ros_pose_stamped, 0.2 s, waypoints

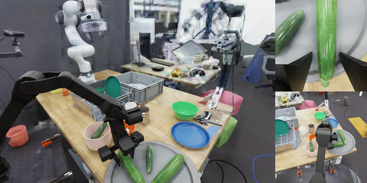R 401 -163 27, -1 -27 -96, -100 5 0, 58. Camera 235 -519 529, 51 74 -43, 81 -58 -4
pose: {position: {x: 0.4012, y: -0.1627, z: 0.0271}, orientation: {x: 0.682, y: -0.719, z: 0.095, w: 0.098}}
gripper: {position: 0.0583}

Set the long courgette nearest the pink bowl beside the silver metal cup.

pose: {position: {x: 0.4012, y: -0.1626, z: 0.0274}, orientation: {x: 0.682, y: -0.718, z: 0.095, w: 0.099}}
gripper: {position: 0.0578}
